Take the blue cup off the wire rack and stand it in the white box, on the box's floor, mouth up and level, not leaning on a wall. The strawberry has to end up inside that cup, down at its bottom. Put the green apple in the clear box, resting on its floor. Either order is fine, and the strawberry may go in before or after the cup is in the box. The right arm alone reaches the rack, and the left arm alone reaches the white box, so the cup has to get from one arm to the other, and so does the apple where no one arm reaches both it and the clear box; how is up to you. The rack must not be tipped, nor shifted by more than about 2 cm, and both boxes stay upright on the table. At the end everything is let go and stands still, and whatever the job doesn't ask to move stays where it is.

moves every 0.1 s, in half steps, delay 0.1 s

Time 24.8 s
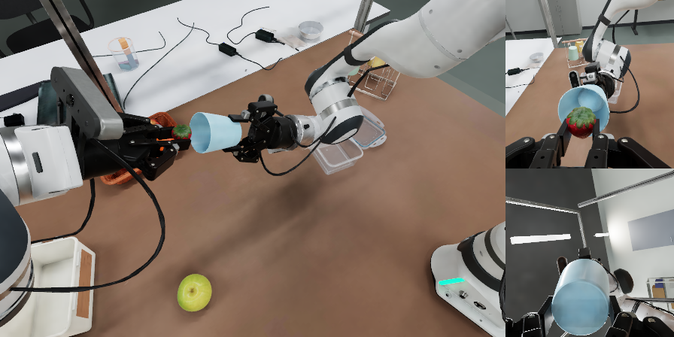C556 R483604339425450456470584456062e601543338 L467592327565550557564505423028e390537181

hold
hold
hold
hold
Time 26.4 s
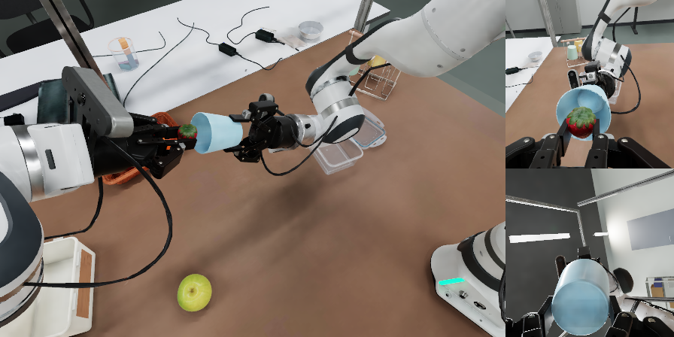C556 R484603338425451456470585456062e601542337 L469593328565550557564505423028e392538183

L541524542
L530520539
L520516533
L511510526504498500514
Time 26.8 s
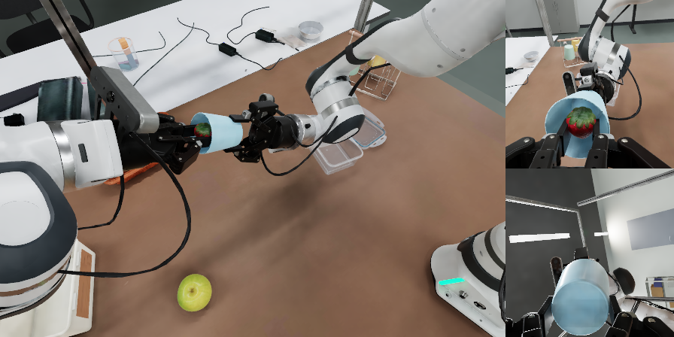C556 R484603338425451456470585456062e601542337 L475597332566550556563504422028e395541188

L509508520504498500510
L505506518504498500510
R497502504 L506506515
R497502506 L506502508
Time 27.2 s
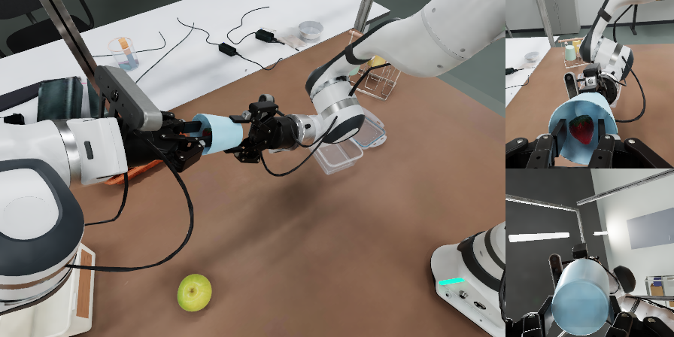C556 R484603337425451455470585456062e601542337 L475597334566550556563504423038e395542190

R496500505 L499498503
R496500502 L488490491
R496500502 L479482477
R496500502 L476476460
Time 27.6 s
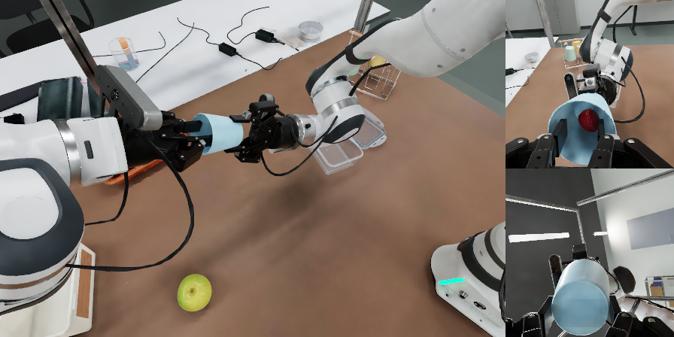C556 R484603338425451455470585456062e601542337 L476597334566550556563504423038e395542190

R496500502 L479480443
R496500502 L496496438501500506500
R496500502 L513508441502500508500
R496500502 L531526461503500510500
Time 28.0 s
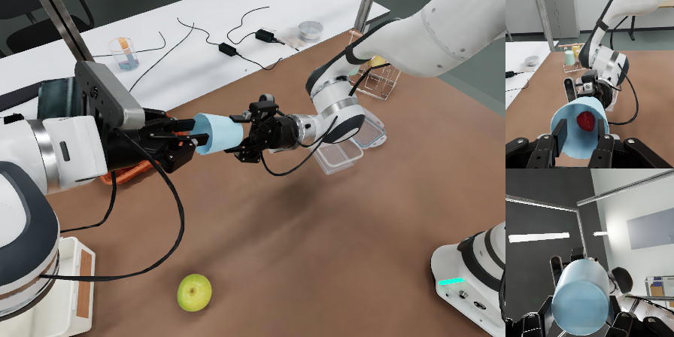C556 R484603338425451455470585456062e601543337 L474592330568548556563502422038e392540186

R496500502 L541534483504498507500
L540536503504496507500
L537536519505496504500
L530530522504496503500
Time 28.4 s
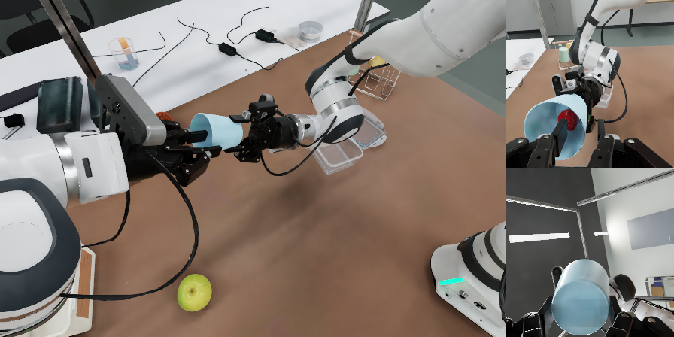C556 R484603338425451455470585456062e601543338 L480596327567550555562503422038e394540186

L522518524
L512510523
L506506520
L502504517504498500462
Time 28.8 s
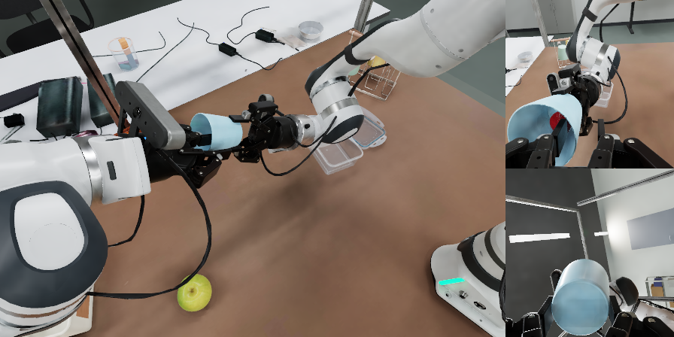C556 R484603338425451456470585456062e601543338 L483599328566550556562504422038e397541188

L504504516504498500462
L505506513504498500465
L507506512503498501482
L512506505503500501495
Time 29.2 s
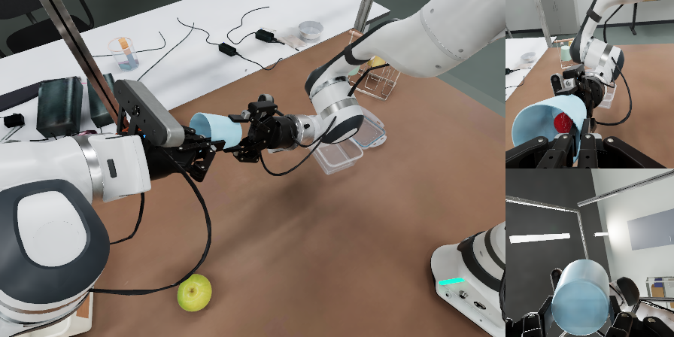C556 R483603338425451456470585456062e601543338 L482599329565550557564505423006e397542189

L511504503503502501495
R502496495 L510502502503502501495
R502496495 L510502502
R502496495 L510502502
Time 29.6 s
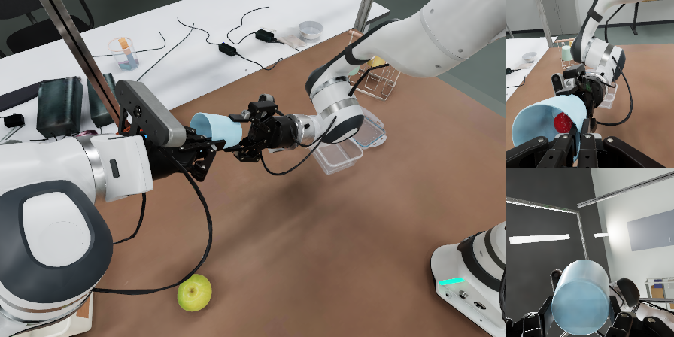C556 R483604339425451456470585456062e601543338 L482599330565550557564505423006e397542190

R502496495 L510502502
R502496495 L510502502
R502496495 L510502502
R502496495501498502527 L510502502
R502496495501498502527 L509502500
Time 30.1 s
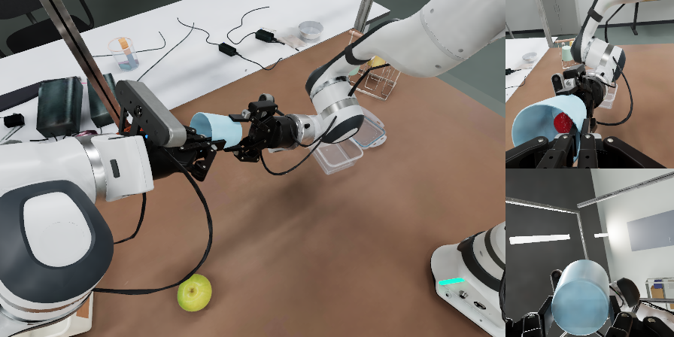C556 R484604339425451456470585456062e601543338 L482599330565550558564505423006e397542190

R503498496501498502527 L509502500
R504498495501498502521 L509502500
R507502501500500500508 L494492497
R510504506 L478486489499498503495
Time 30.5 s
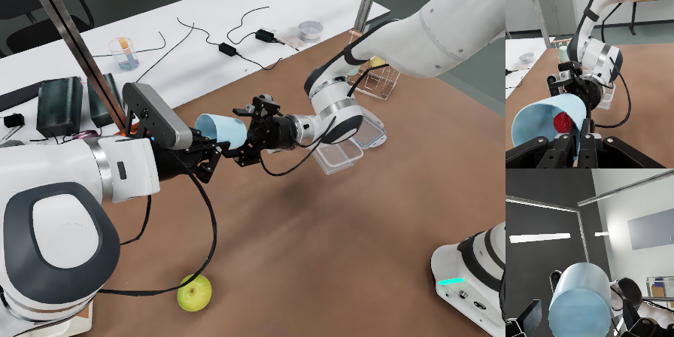C556 R483603338425450456470585456089e601543338 L485600330566549557563505423005e397543190

R510506506 L450478470495498507495
R511506508 L425474449493498513495
R508510502505500497500 L388476419485498522495
R506514499509498495500 L361486389478498530495
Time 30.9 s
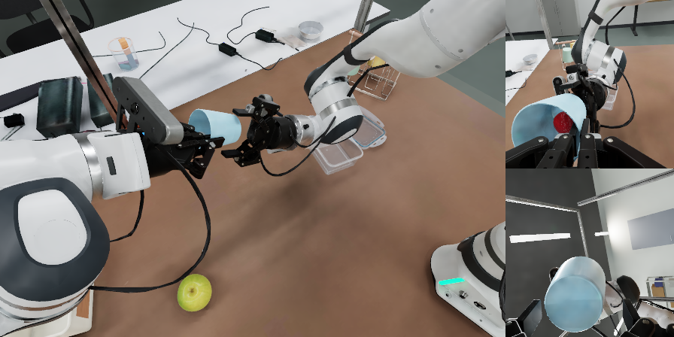C556 R483603338425450456470585456089e601543338 L480597330565549558564506423005e396541188

R500526484519494492500 L334512369471494538495
R495536469529490487500 L321538358465490544495
R488550448545484483500 L317568358462488548495
R483558434557480479500 L315586363462486548495
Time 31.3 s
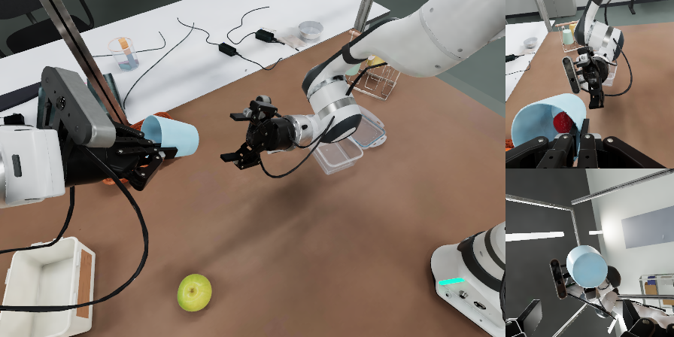C556 R482606335425456451474588460089e600543337 L460594318559562551561507421005e398530172

R483562425566478476500 L317594371466486546495
R482562424570476474500 L317594378467486545495
R484562424572476473500 L318592385470488541495
R487564425573476475500 L318592389470488541495
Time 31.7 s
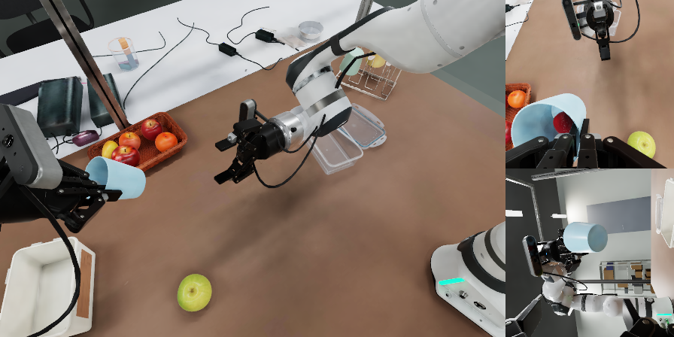C556 R476615324427480434489598483089e598541332 L436605304543580542562507422005e409524159

R489566429573476475500 L318594389471490543495
R489568433570476474500 L318596389468490542495
R489568438569476472500 L324602388468490542495
R488568440568476470500 L328606391467488540495
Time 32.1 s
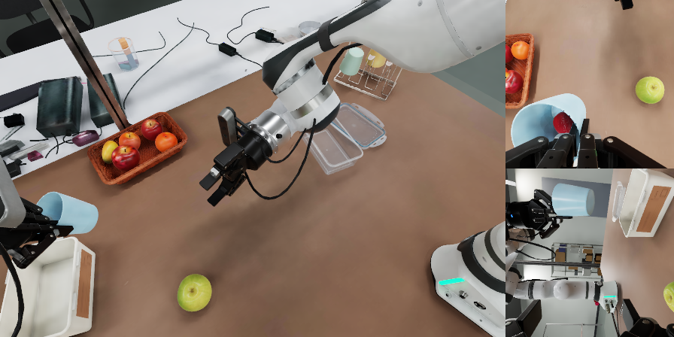C556 R471625311436513425501599516089e596537323 L412617293526591533562510422005e412524156

R488566443567476473500 L341614395467486540495
R486564444567476473500 L357620402466486539495
R485566447567478473500 L388616422472488533495
R482566450565478474500 L416612441477490524495
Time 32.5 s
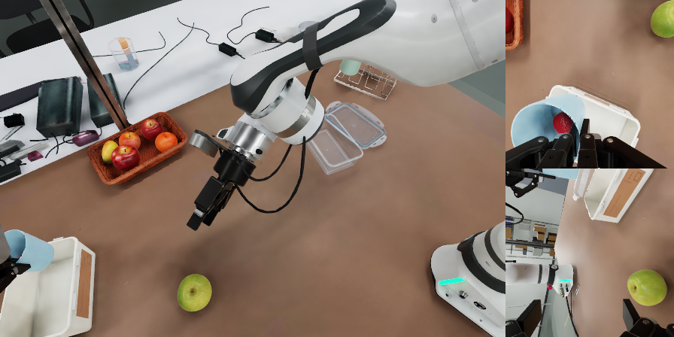C556 R468635298450547427511587548089e593535315 L389632280503598518562513422005e409524157

R483568455565478474500 L446592459483490514495
R481570460564478475500 L465572469488492507495
R478576468564478475500 L476546477492492502495
R475584475564478475500 L481526478495492503495
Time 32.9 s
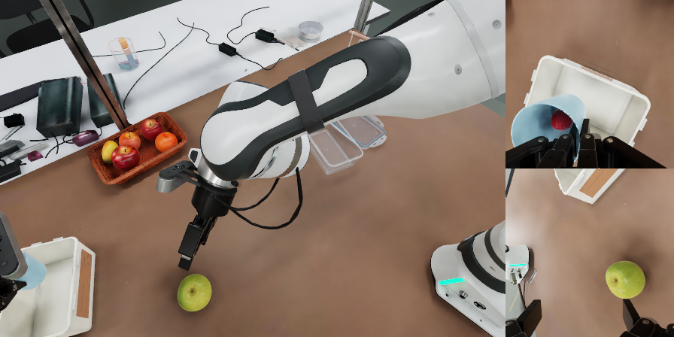C556 R465644287467575442514564575089e588536307 L382645276494599511561512422005e398526161

R473592483564478475500 L481512478495492503495
R470596487564478475500 L481504478496492505495
R470598495562478476500 L481504478496492505495
R474596503561478474500 L481504478496492505495
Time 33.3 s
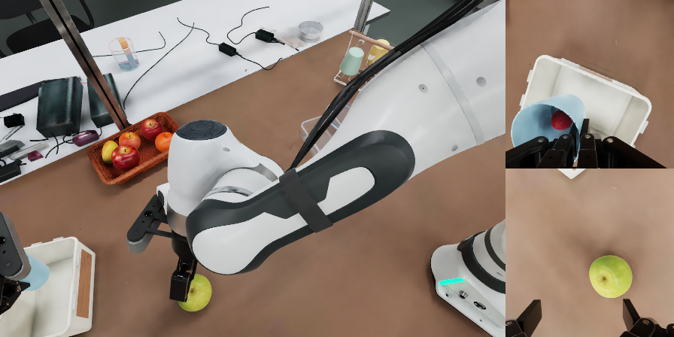C556 R463655278483593466511536593089e580540299 L382647276495599511562512422005e395527162

R480586513553482476500 L481504478496494505495
R481576524548484479500 L486504478495496503495
R485556535537488485500 L490502481
R489540542530492488500 L494500485
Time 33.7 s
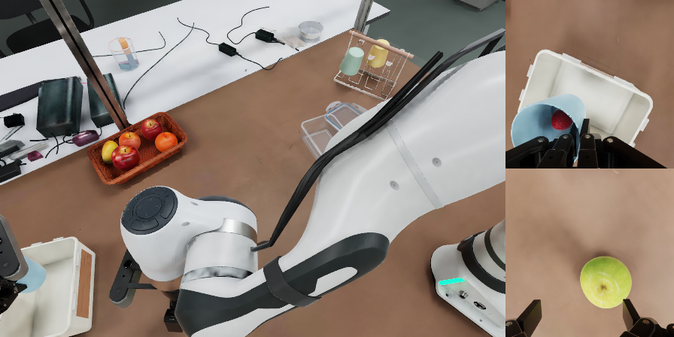C556 R461667273495599488504512599089e571548291 L380647275494599510564511424005e395527162

R491522546522496490500 L496498488
R496510548517498493500 L496496493
R497504545513498495500 L497496495
R499502544512498496500 L498496496
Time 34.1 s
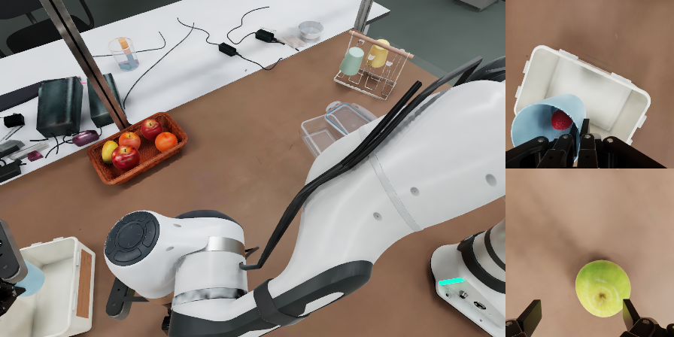C556 R460671273499600495502505600089e568552289 L380648274494599508564510424005e395526161

R502504542512498496500
R504504541512498496500
R502506533510500497500
R499504519
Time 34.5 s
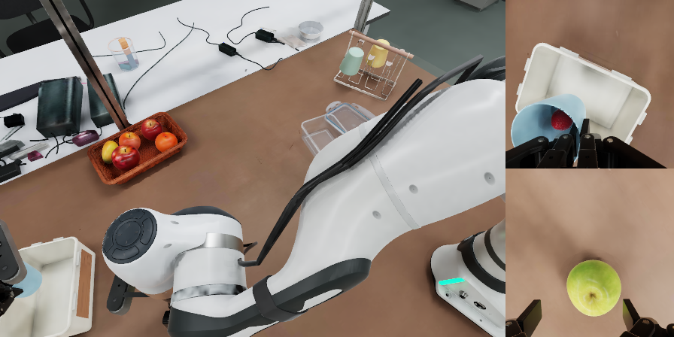C556 R460670277500600498501502600089e568552289 L379647274492599508564511424005e397526161

R499504507
hold
hold
hold
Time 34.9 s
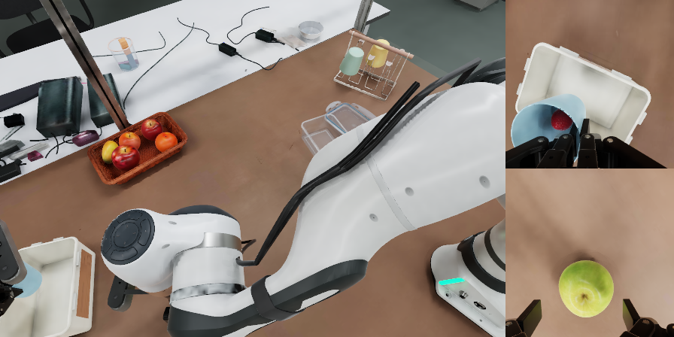C556 R460671279500600500501500600089e567553288 L379647274492599508564511424005e397526161

hold
hold
L504502503
L504502503
L504502503
L504502503
L503500501
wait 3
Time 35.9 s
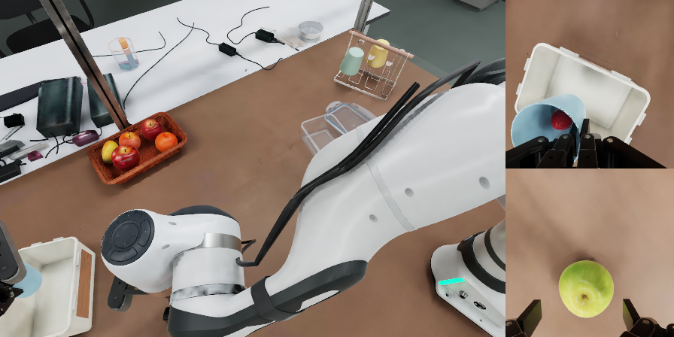C556 R460671279500600500501500600089e567553288 L379647273493599508564511424005e397526161

hold
R500508500 L501510502
R499516503 L503518501
R497538504 L504542500501500502495
R497560504 L505562502
R496578505 L504592507
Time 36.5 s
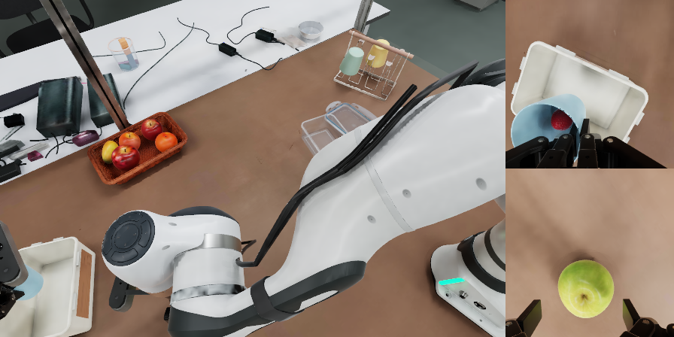C556 R460673279501600500501500600089e567554288 L379649272492599507564510424005e395526161

R493588504 L508614511
R490584503 L510626515
R490576503 L513630516504502495495
R488556502 L511616517
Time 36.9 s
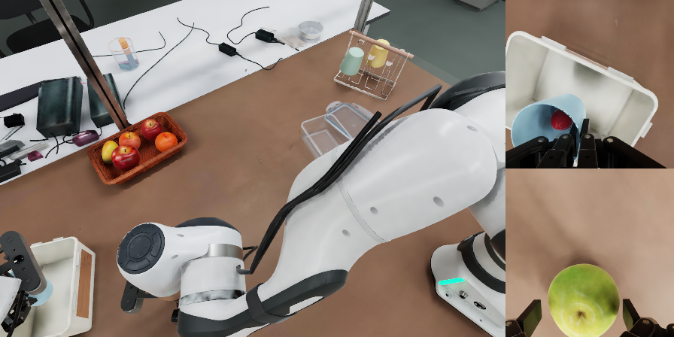C556 R461683279502600500501500600089e564558288 L379660271490599507564512424005e389529165

R486538503 L511600517
R486520503 L509574516
R486510503 L506554520
R488508502 L504540520
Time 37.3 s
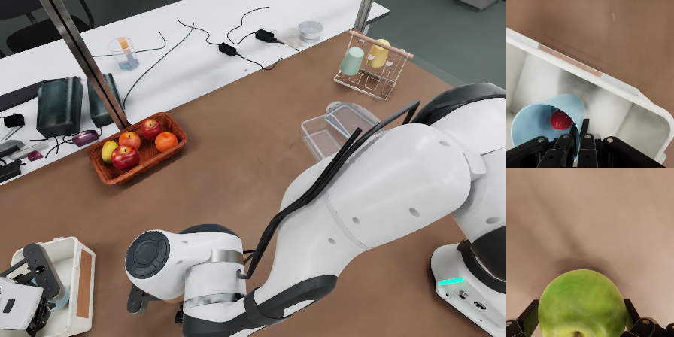C556 R461690279502600500501500600089e561562288 L380676271493600507565510424005e379536172

R488508502 L502532521
R490510503499500503460 L503528519
R490510503499500503460 L503524519
R490512503499500503460 L502520517
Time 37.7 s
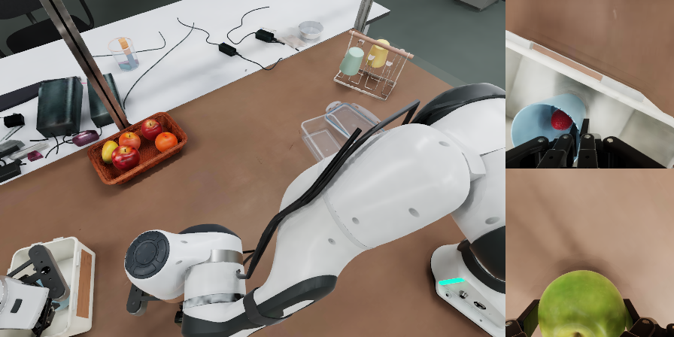C556 R461690279502600500501500600088e561562288 L380679271493599507565510424005e378538174

R492516502499500503460 L502518517
R492516502499500503460 L502516517
R492516502499500503460 L504516516
R492516502 L504516516
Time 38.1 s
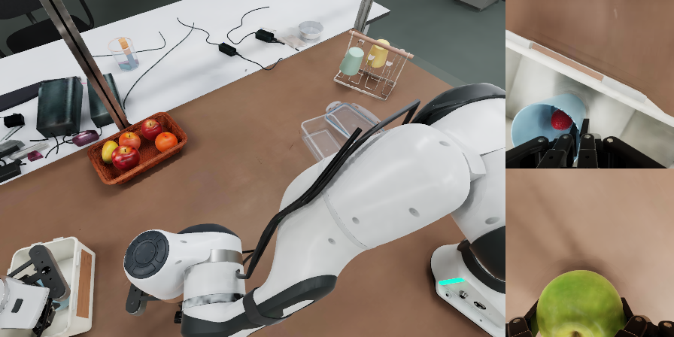C556 R460690279501600500501500600080e561562288 L380679271493599508565510425005e378538175

R492516502 L505516513
R492516502 L506512511
R495516503 L505510504
R495516503 L503510501
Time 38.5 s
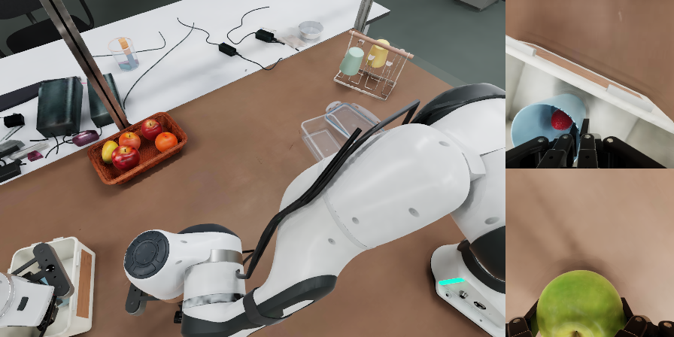C556 R460690279501600500501500600080e561562288 L380680273491599509564513424005e378539176

R496514502 L502510499
R496514502 L504510498
R496504502 L504510498499500498519
R496492502 L504508498499500498519
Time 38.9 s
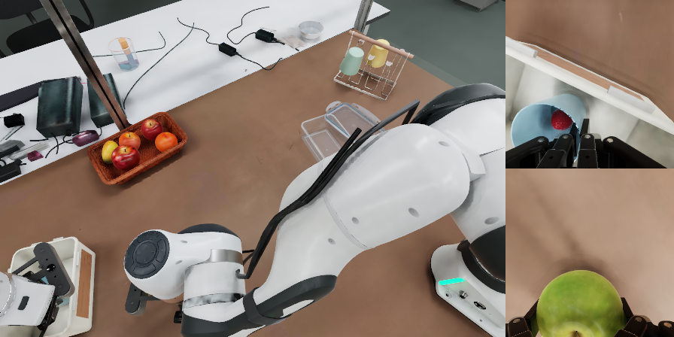C556 R460690279501600500501500600080e561562288 L380680274491599509564513424005e378539176

R502460508 L503508496499500498519
R507428512 L502502499499500498506
R526388531498496501490 L498486501
R548356547 L496470502
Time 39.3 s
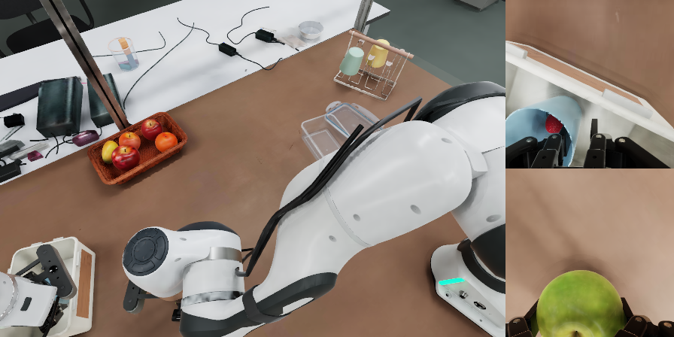C556 R459688280500600500501500600080e562562288 L381682273493599508564511424024e377540177

R584350573498492496490 L496438500
R615358591498490496490 L497412495
R642388608496488497490 L498374488
R658414617496488497490 L489346476497502506500
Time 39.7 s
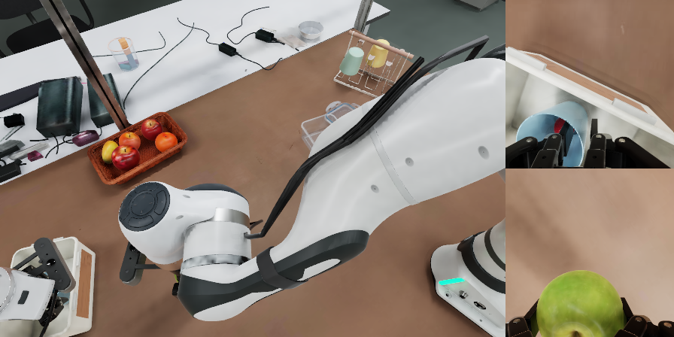C556 R463668292499600501500499600080e571549293 L382677277495599511565511425024e378539175

R667442621496488497490 L486342466494502510500
R666458622495488498490 L484354458492504511500
R662472620496488500490 L489390454492502511500
R659478619496490502490 L492424455491502509500
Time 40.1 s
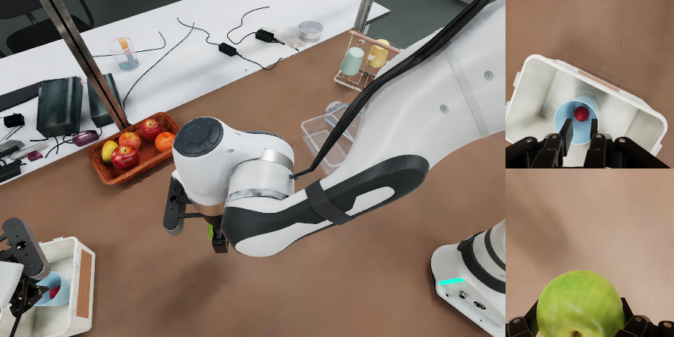C556 R483661313501600502496498600080e586536299 L382657279496599512565512425024e386531167

R656480618495490503490 L494458455492502506500
R656480618495490503490 L498482458491502505500
R654480617495492503490 L497494461492502502500
R650480615494492506490 L497496461492502502500
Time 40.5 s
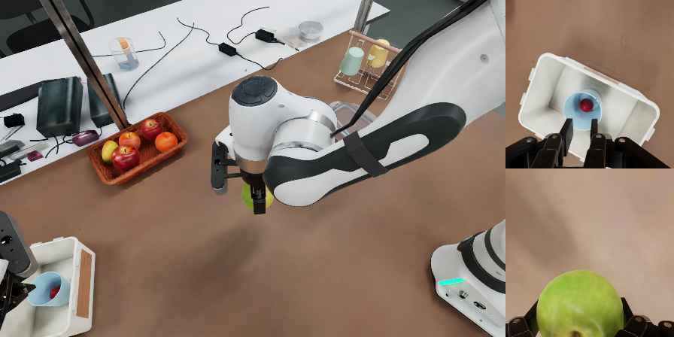C556 R500660333502600502493498600080e596530303 L381650278493599512565514425024e393528163

R646482612494492506490 L498496462492502502500
R645482610494492506490 L499494464492502502500
R642484608494492506490 L499492469495502503500
R639486607495492507490 L497488477
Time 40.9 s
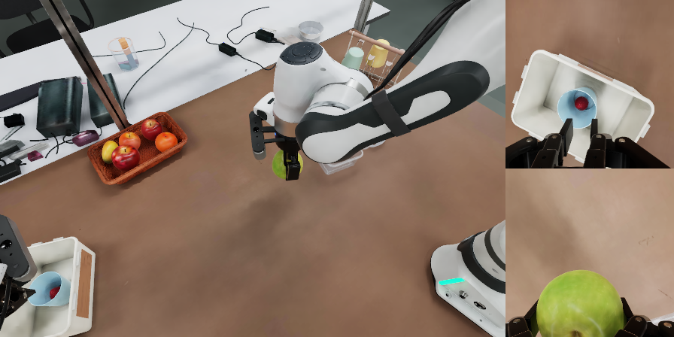C556 R523659358503600502489498599080e606527306 L381651275494599510564511424024e393527163

R636490609495492507490 L495488487
R633494608495492507490 L496490493
R627504602495492507490 L497492499
R618514598495492507490 L500498504
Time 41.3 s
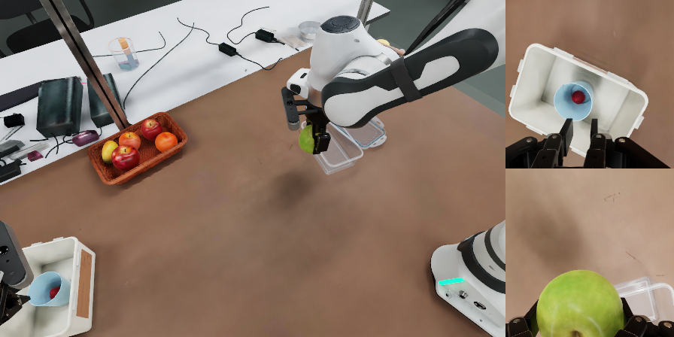C556 R543659379504600502486499599080e612526310 L381649272492599509564512424024e397526161

R599524579495492507490 L501502506
R578534565495494507490 L501504506
R549538540495494507490 L501504506
R527536522494496506490 L501504506
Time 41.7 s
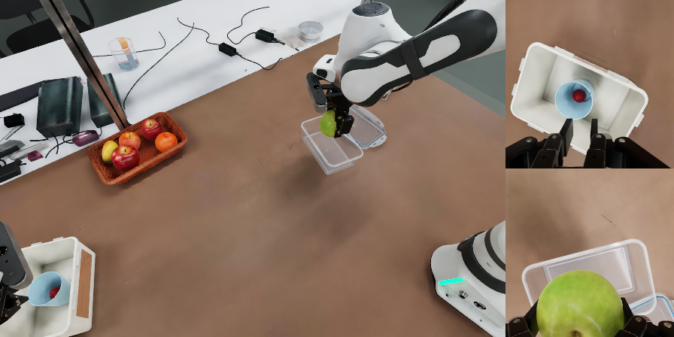C556 R559661393503600502483499599080e614526313 L380649272491599509564512424024e398526161

R508524507496496505490 L503504505
R497512499497498506490 L503504505
R494502497497498506490 L503504505
R494498494497498506490 L503504505
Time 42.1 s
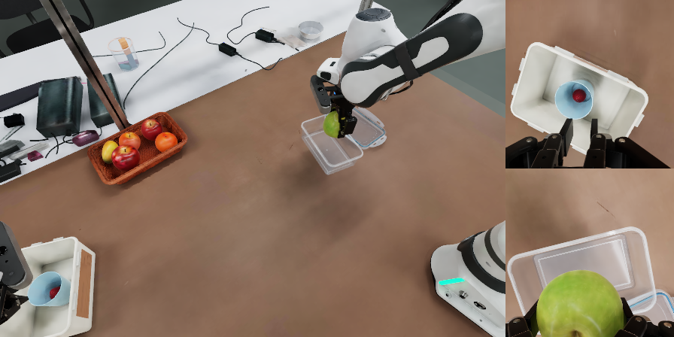C556 R563665397503600501482499598080e612528316 L380649272491599509564512424024e398526161

R494498494497498506490 L503504505
R494498494497498506490 L501502506
R496498493497498506490 L501502506
R500498496 L499500507
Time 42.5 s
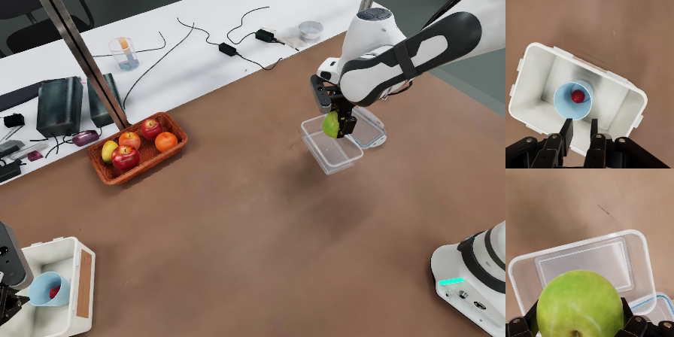C556 R562665396501600500482500598080e612528316 L381649272492599508564512424024e398526161

L501498506
R504498498 L500498504
R503498496
R503498496
